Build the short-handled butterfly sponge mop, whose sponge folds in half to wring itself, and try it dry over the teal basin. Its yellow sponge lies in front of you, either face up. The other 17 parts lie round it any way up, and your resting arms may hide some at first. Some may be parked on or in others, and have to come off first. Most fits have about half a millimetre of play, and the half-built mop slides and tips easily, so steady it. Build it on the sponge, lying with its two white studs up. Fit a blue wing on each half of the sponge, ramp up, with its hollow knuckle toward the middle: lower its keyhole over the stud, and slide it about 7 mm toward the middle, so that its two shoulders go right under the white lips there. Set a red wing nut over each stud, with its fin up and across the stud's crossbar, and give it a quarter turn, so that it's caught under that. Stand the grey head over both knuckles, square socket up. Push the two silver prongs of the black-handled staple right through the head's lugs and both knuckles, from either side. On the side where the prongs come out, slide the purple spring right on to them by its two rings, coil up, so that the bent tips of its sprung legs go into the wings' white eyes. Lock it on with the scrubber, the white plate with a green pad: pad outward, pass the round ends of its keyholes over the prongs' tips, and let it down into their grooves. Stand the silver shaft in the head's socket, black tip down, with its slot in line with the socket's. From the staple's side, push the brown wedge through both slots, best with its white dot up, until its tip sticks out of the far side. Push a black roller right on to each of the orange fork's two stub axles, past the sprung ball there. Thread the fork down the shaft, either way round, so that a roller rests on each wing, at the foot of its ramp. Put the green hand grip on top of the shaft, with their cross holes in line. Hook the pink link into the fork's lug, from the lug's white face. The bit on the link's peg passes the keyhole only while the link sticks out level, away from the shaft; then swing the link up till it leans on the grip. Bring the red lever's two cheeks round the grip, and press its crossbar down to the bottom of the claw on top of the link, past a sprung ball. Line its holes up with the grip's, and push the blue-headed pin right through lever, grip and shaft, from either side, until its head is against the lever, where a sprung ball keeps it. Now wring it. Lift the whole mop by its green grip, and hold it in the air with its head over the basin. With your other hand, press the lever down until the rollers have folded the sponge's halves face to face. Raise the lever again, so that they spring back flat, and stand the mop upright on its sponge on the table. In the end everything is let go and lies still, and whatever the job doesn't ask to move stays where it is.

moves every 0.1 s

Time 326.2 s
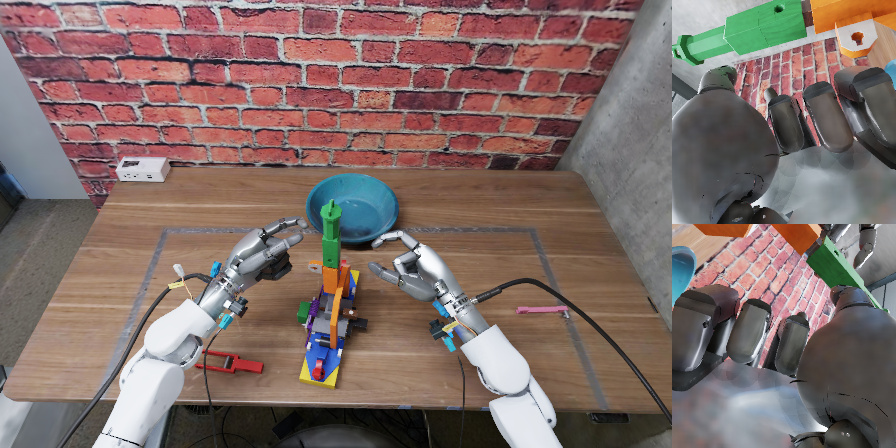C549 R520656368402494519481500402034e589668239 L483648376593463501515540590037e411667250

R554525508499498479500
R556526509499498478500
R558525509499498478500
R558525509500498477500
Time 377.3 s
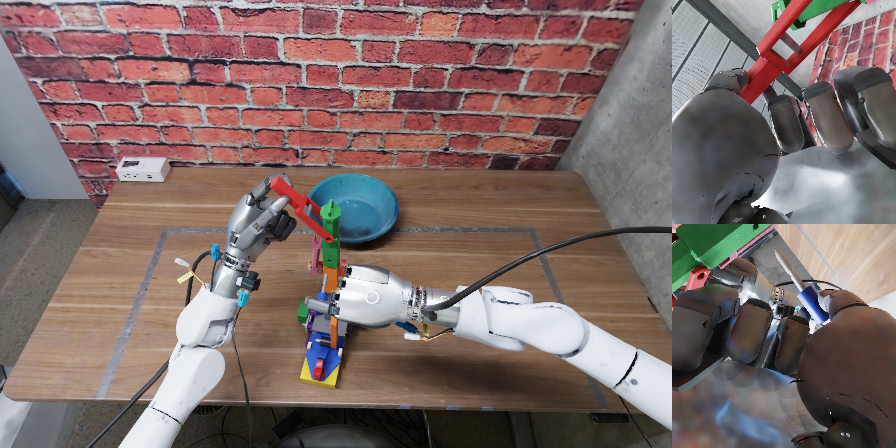C549 R493657344438568539570571488013e621629269 L479619373574434487518501598018e418668262

L502507500
L502508500
L502508500
L503507500
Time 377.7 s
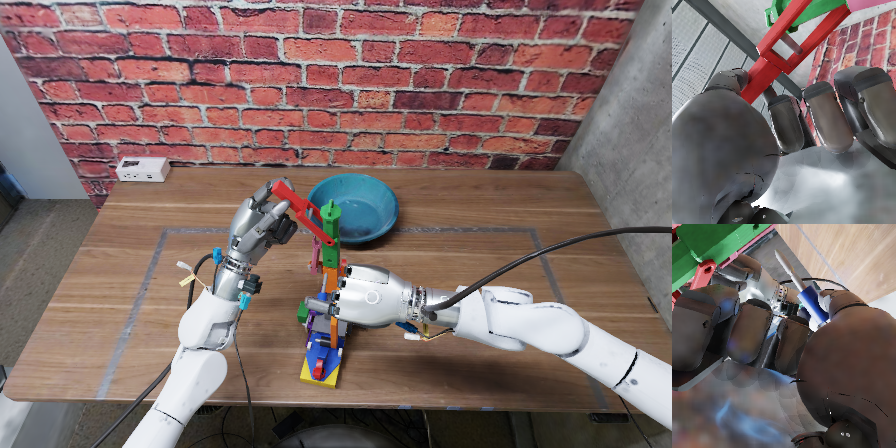C549 R493657344438568539570571488013e621629269 L480621373574434487518501598018e419669262

L503508500
L503507500
L503507500
L503507499
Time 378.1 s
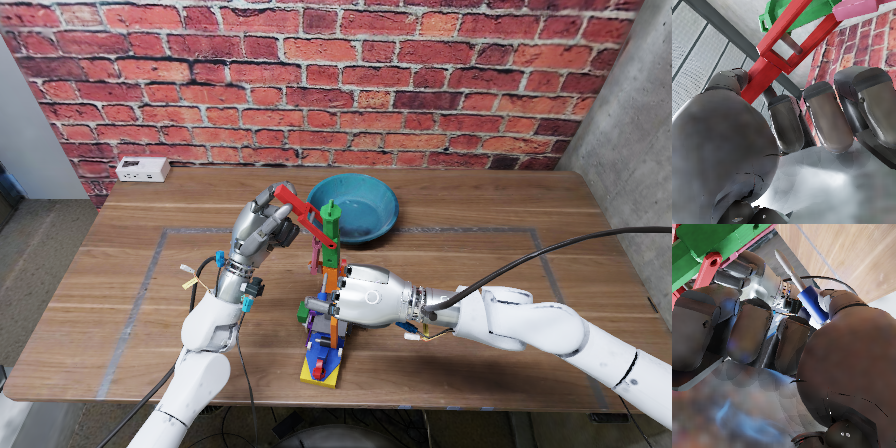C549 R493657344438568539570571488013e621629269 L480623373574434487518501598018e420669262

L502507500
L502508500
L503508500
L503507500
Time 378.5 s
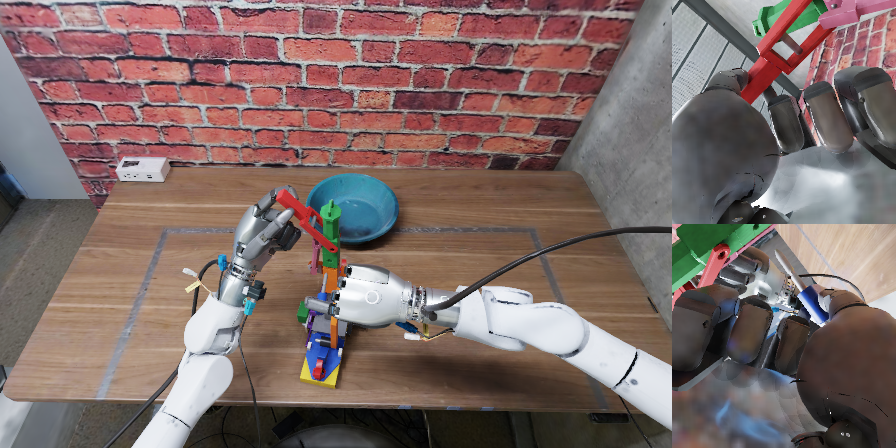C549 R493657344438568539570571488013e621629269 L481626373574434487518501598018e421669262

L503507500
L503507500
L503507500
L503507500
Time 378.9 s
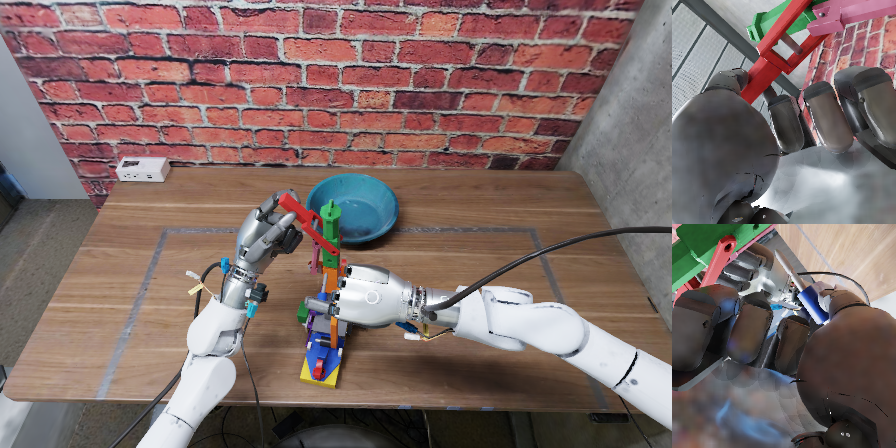C549 R493657344438568539570571488013e621629269 L482628373574434487518501598018e422670262

L503508500
L503507500
L503507500
L503507499
